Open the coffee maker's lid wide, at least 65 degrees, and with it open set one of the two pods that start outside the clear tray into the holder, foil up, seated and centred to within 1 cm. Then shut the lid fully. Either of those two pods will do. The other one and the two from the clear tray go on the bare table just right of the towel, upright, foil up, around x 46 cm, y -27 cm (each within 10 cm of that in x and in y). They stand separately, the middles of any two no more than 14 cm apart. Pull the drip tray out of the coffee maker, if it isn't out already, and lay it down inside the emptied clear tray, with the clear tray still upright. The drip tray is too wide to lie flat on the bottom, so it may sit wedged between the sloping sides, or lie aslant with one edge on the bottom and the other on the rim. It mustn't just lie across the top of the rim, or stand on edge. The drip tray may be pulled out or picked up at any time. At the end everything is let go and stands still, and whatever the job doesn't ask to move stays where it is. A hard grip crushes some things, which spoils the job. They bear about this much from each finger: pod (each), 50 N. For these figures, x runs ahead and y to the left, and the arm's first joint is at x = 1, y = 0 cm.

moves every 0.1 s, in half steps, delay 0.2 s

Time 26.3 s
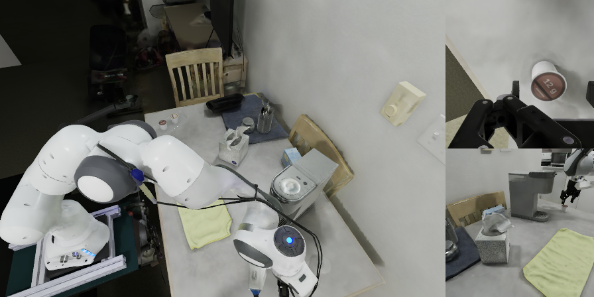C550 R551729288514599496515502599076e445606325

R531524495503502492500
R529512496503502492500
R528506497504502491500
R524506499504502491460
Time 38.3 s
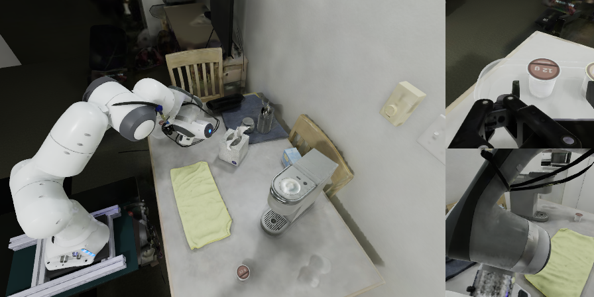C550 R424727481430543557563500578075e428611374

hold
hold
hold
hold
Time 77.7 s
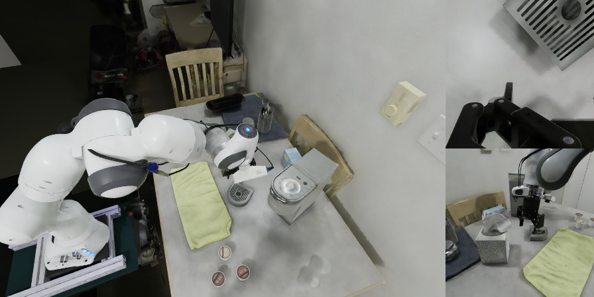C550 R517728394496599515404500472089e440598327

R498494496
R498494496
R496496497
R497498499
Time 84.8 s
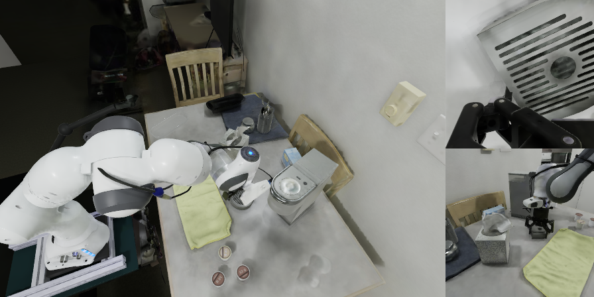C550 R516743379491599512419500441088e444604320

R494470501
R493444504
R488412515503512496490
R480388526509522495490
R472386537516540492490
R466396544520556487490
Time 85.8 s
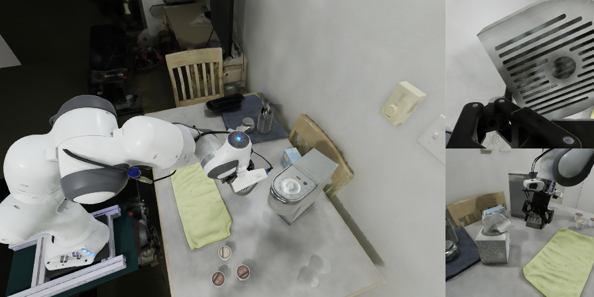C550 R516719390511596526406518470088e432589323

R464418548515572477490
R467426541511562481490
R473430536509554482490
R479436533507550483490
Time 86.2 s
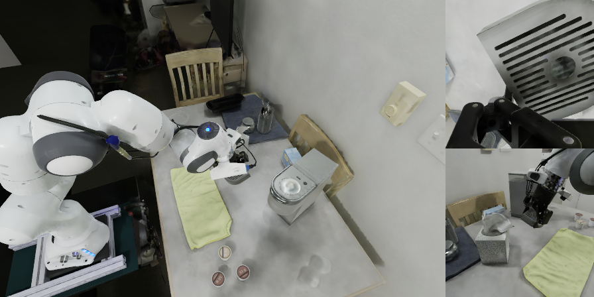C550 R512709398533591527405532506088e421580332

R477444534504542487490
R478458531504532491490
R475458540503532492490
R477456543502534490490
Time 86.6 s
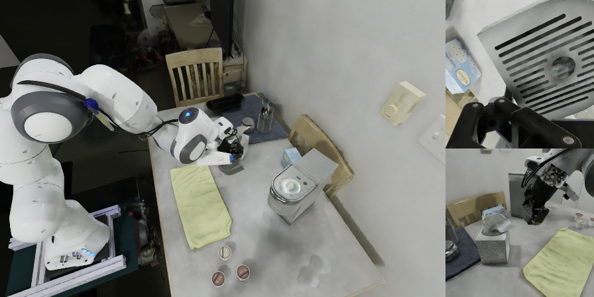C550 R510699403545587521412540526088e410575343

R475450549499538489490
R467428575494544492490
R461406601490546494490
R455390622486542498490
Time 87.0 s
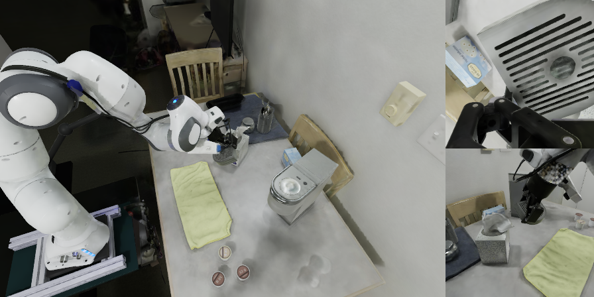C550 R505692411552584515419543540088e401573348

R449382629486536503490
R446388631485528510490
R442396633485522514490
R436412638485518519490
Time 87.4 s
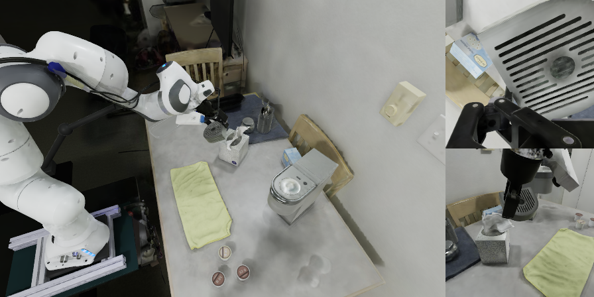C550 R496675431552585502426544551088e394571349

R431424643483516520490
R423448652485516519490
R415468658486516516490
R402496660488518515490
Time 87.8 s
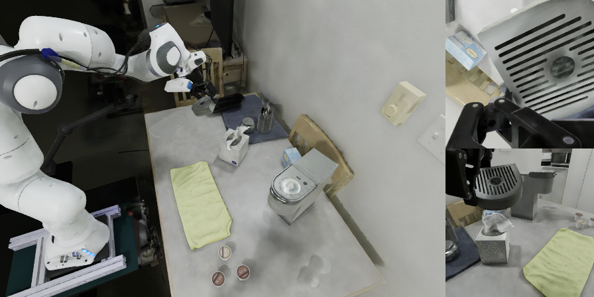C550 R484659449545589495427539556088e391573356

R392516658490520512490
R384540651493524508490
R379556645496524505490
R375574633496526502490
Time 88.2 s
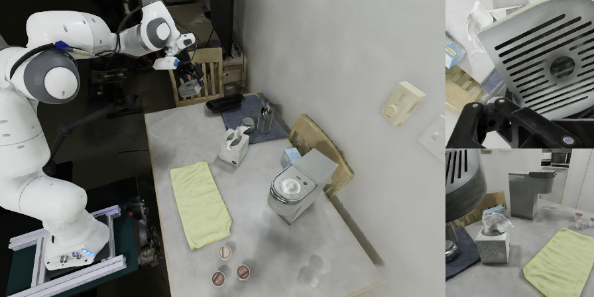C550 R468657471539592491428536559088e390580369

R373584625497526499490
R371592617499526498490
R370594616499526498490
R371598608501528497490
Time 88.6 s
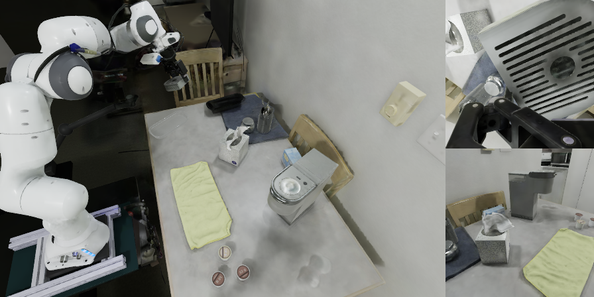C550 R448666490538592489434535566088e387591383

R372604606500528496490
R390624579502532495490
R407642552504534494490
R449662497504538494490
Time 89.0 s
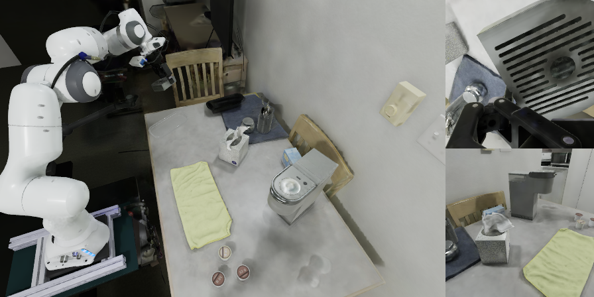C550 R429678504539591487442535574088e382604393

R484670455505540493490
R512660427506538495490
R527648403505534493490
R522614408504528494490
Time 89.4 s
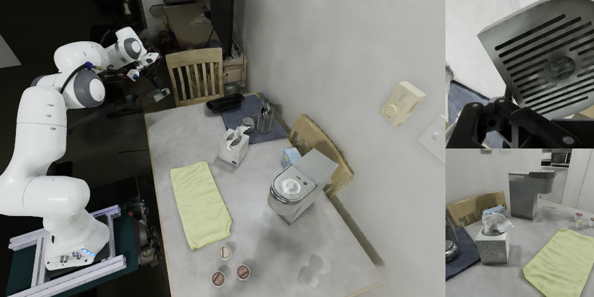C550 R423702504540590484457534583088e379612398

R512580418502522495490
R499540440500514496490
R492514459500508496490
R491502473498504496490
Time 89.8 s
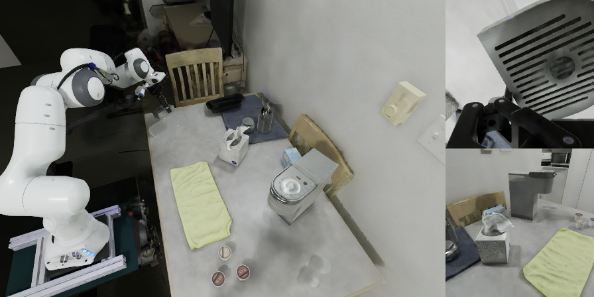C550 R427717495539590482467532589088e380611397

R492500479
R495504482
R497508481
R497508486
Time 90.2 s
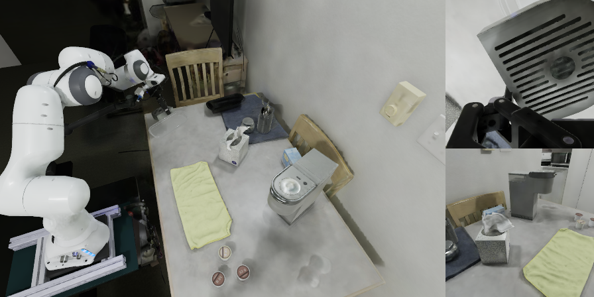C550 R426716493539590482468532589088e379608396

R497506490
hold
hold
hold
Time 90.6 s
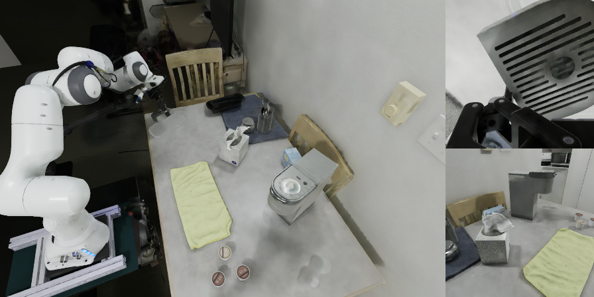C550 R426718491540589480469534589088e379608396

hold
hold
hold
hold
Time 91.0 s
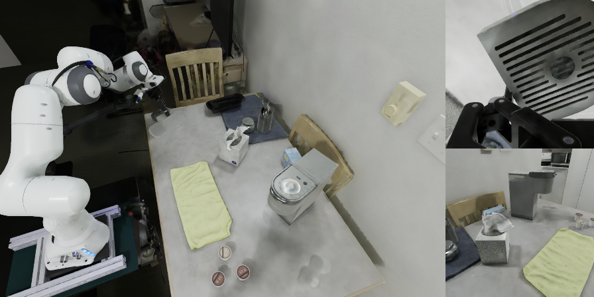C550 R426717491540589480469534589088e379608396

hold
R511518499501500502490
R521536496504498503490
R528560497505498504490
R532578497505498504490
R523578502
R513574507
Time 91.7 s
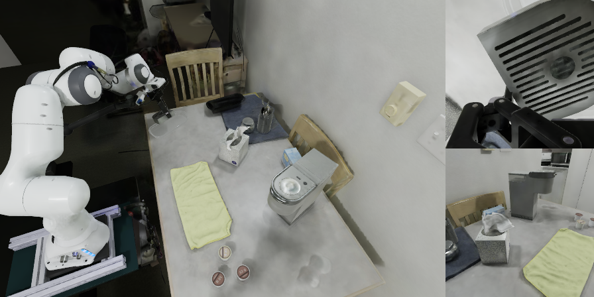C550 R428722490539590481469532589088e380609397

R500560513
R494548519
R495532521
R499520521
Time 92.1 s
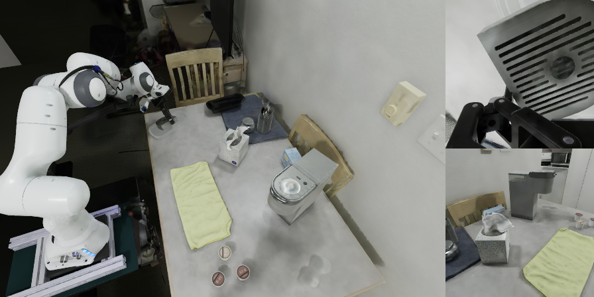C550 R430731488539590481468532589088e381612398

R502514521
R504512521
R503512519503500501514
R503514519
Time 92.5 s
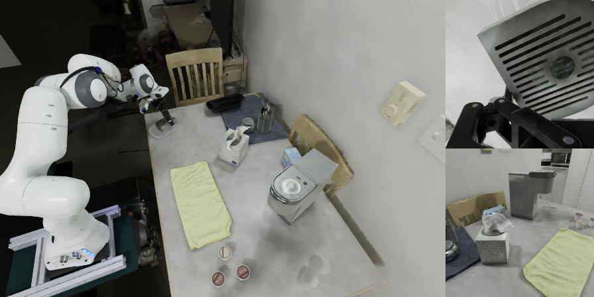C550 R429732489539590482467532589088e381613399

R504514516
R504512512
R504508507
R501504502
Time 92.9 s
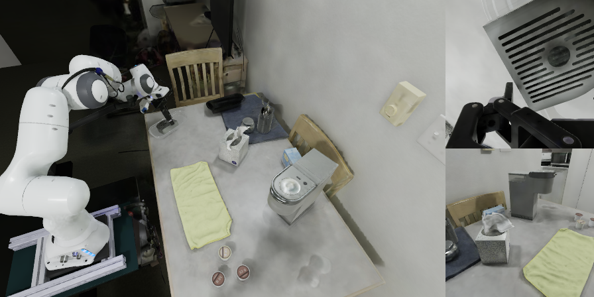C550 R429733491539591483467531589088e381615399

hold
R497498499
R496496497
R496498497
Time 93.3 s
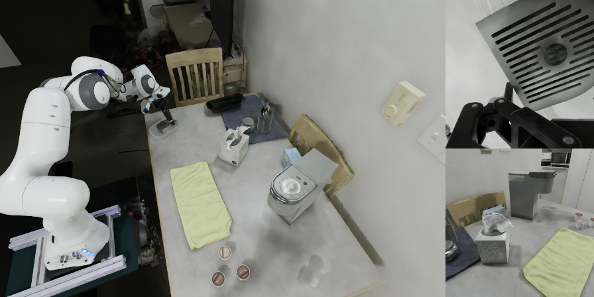C550 R430734491539591483467531589088e382616399

R498498496
R498498496
R498498496
R498498496
R498498496
R499484503
R502470508
R494444514
R486422516
R473400518
R461386520
R451380523494498501500
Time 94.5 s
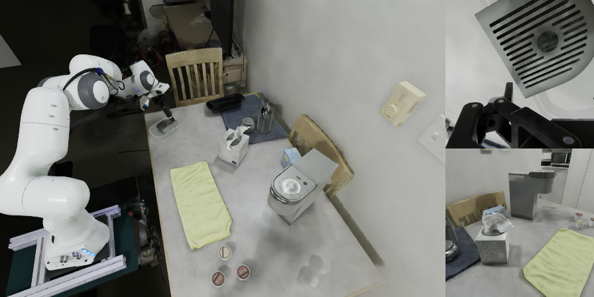C550 R429726495539591485468529590088e381613399

R445382524494498501500
R453406517494498501500
R463430512494498501500
R479462502493500504500
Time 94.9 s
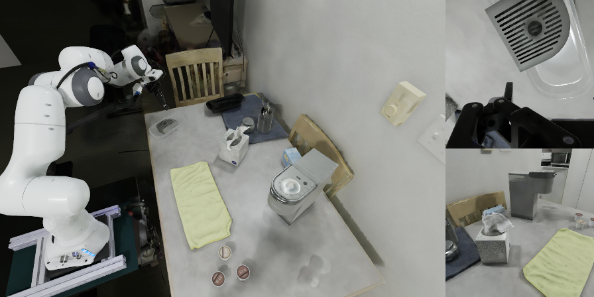C550 R422709500539591485468529590088e379609397

R489484497493500504500
R496496493493500504500
R496500493495498503500
R496500493495498503500
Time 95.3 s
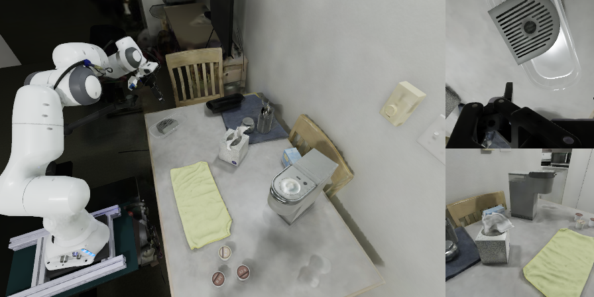C550 R420704501539591485468529590088e378608397

R496500493495498503500
R497500495
hold
hold
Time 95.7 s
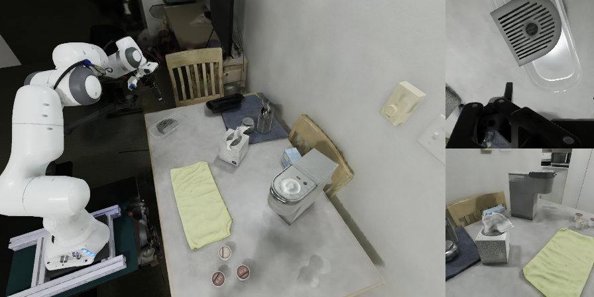C550 R419704500538591483467530589088e378608397

hold
R503502501
R503502501
hold
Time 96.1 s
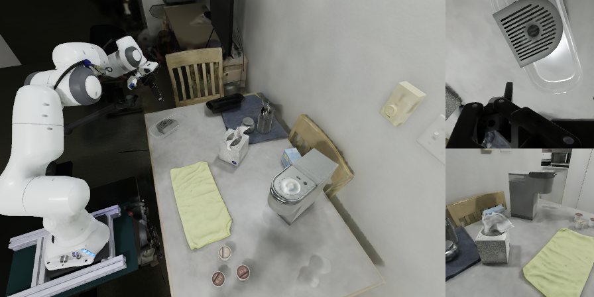C550 R419704500538591483467531589088e378609397

hold
hold
hold
hold
hold
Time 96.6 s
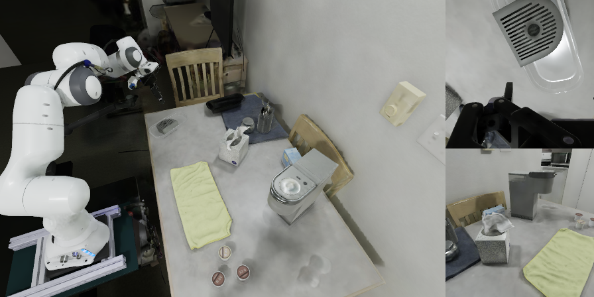C550 R419704500538591483467531589088e378609397

hold
hold
hold
hold
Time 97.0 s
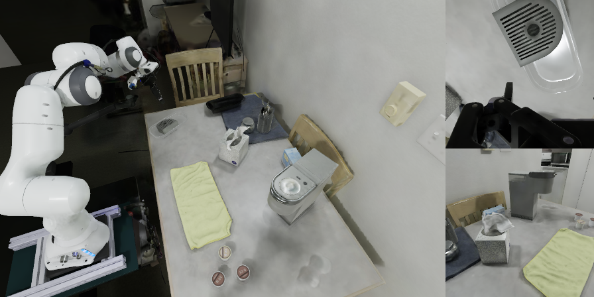C550 R419704500538591483467531589088e378609397

hold
hold
hold
hold
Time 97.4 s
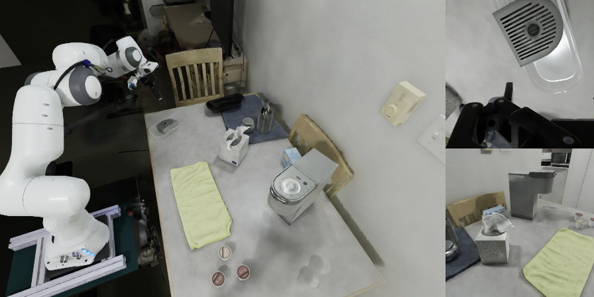C550 R419704500538591483467531589088e378609397

hold
hold
hold
hold
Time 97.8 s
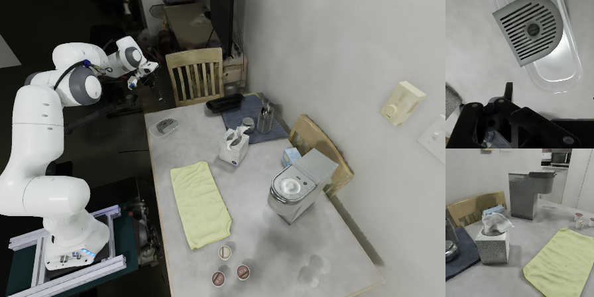C550 R419704500538591483467531589088e378609397

done
